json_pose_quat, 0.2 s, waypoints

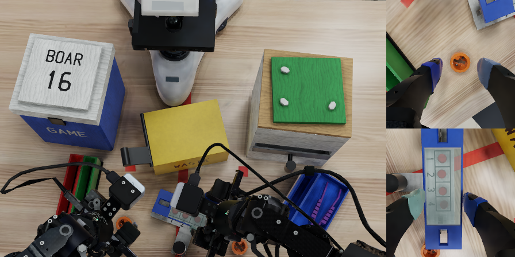R 192 -33 44, 15 45 -88, 95 -31 0, 44. L 182 105 49, 30 -25 -92, -65 -76 0, 40. Camera 58 -25 903, 33 1 -94, 4 -100 0
{"right": {"position": [0.192, -0.033, 0.044], "rotation": [0.141, -0.786, -0.569, -0.198], "gripper": 0.044}, "left": {"position": [0.182, 0.105, 0.049], "rotation": [0.068, 0.920, -0.337, 0.187], "gripper": 0.040}}

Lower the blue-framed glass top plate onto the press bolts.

{"right": {"position": [0.190, -0.029, 0.041], "rotation": [0.139, -0.783, -0.573, -0.197], "gripper": 0.000}, "left": {"position": [0.180, 0.104, 0.041], "rotation": [0.065, 0.923, -0.338, 0.172]}}
